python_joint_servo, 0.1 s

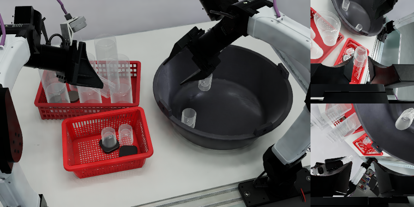R joints 19 78 75 -55 -24 74, 268 -104 230, 32 53 -78, -64 -49 -59, 63. L joints -12 87 80 -56 60 25, 271 104 239, 3 -89 -45, -81 -29 52, 39. Camera -434 140 885, 67 -18 -72, -26 -97 0
right.servo_j([0.340, 1.368, 1.302, -0.959, -0.416, 1.297])
right.gripper.move(0.063)
left.servo_j([-0.210, 1.524, 1.393, -0.979, 1.050, 0.442])
left.gripper.move(0.039)

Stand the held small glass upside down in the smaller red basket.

right.servo_j([0.399, 1.455, 1.346, -1.133, -0.134, 1.356])
right.gripper.move(0.062)
left.servo_j([-0.231, 1.557, 1.462, -1.261, 0.888, 0.784])
left.gripper.move(0.000)
